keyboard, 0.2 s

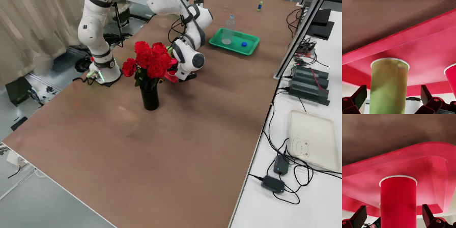R 8 800 984, -32 66 68, -91 -1 -43, 88. L -21 804 1136, -72 67 -21, 28 0 -96, 88. Camera 856, -2 80 60, 100 2 0

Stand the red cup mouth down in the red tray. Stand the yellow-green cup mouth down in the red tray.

-
